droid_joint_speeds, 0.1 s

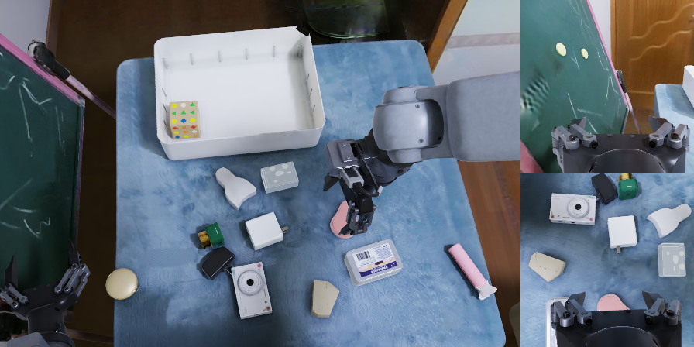R joints -114 -38 52 110 58 -24 -32, 397 -250 98, 9 22 -97, 98 -18 5, 83. L joints 77 -74 -30 -115 -14 25 -1, 535 219 132, 94 -13 -30, -14 -99 0, 90. Camera 127 22 1016, 39 -19 -90, -44 -90 0

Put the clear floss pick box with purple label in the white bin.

[0.29, 0.01, -0.46, 0.28, -0.05, 0.05, 0.12, 0.06, 0.00, 0.00, 0.00, 0.00, 0.00, 0.00, 0.00, 0.00]
